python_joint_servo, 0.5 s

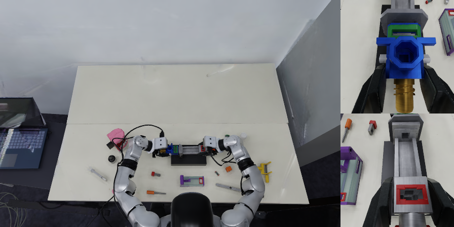R joints -57 -46 42 29 30 9 73, 329 -72 100, 1 81 -59, 100 -2 -1, 34. L joints -62 46 -49 35 -29 4 -74, 332 72 85, -2 -77 -63, -100 2 1, 36. Camera -9 57 1138, 45 0 -89, -2 -100 -1
right.servo_j([-0.992, -0.804, 0.725, 0.499, 0.531, 0.161, 1.272])
right.gripper.move(0.034)
left.servo_j([-1.083, 0.808, -0.854, 0.604, -0.514, 0.070, -1.292])
left.gripper.move(0.036)

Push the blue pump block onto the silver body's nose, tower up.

right.gripper.move(0.000)
left.servo_j([-1.080, 0.807, -0.857, 0.555, -0.517, 0.111, -1.259])
left.gripper.move(0.000)
